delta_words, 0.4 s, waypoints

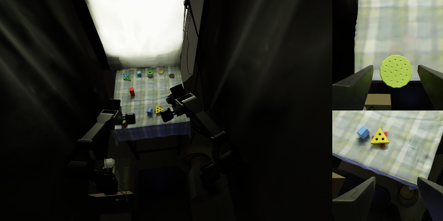R 27 766 481, -23 87 43, 89 0 46, 56. L -289 858 481, -5 87 49, 100 0 9, 60. Camera 933, -2 84 54, 100 3 0

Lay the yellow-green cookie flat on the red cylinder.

R right 0 tipaway 0 close 1 L right 2 up 57 near 21 open 5
